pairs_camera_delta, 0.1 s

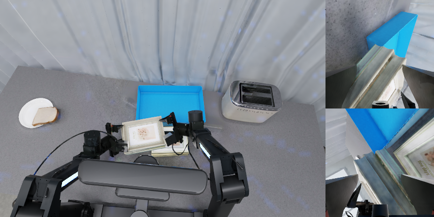R 4 86 907, -80 -6 59, 29 83 47, 72. L -199 118 903, 48 -33 81, 5 -91 -41, 73. Camera 1000, 2 -44 -90

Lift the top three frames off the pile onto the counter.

R: position x=-96 y=+10 z=-26 rotation rx=-2.1 ry=-10.8 rz=-7.7 grip=-1 | L: position x=-18 y=+5 z=-34 rotation rx=+2.3 ry=+8.5 rz=+1.6 grip=-1
